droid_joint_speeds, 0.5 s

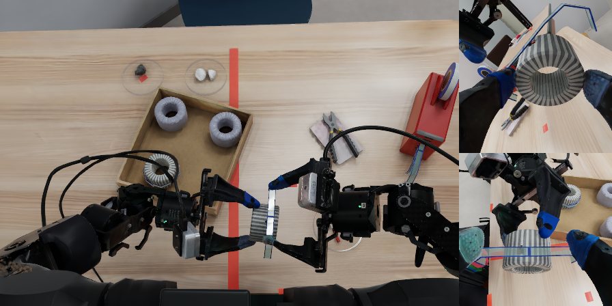R joints 2 62 -38 106 27 42 6, 185 -50 199, 10 91 -41, 99 -12 -2, 77. L joints -25 -27 69 56 26 1 -70, 185 -26 140, -13 -99 0, -70 9 -71, 62. Camera -1 -11 865, 39 3 -92, 2 -100 -3

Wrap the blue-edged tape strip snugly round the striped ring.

[0.23, -0.08, -0.40, -0.29, -0.12, -0.06, 0.26, 0.17, 0.00, 0.00, 0.00, 0.00, 0.00, 0.00, 0.00, 0.50]
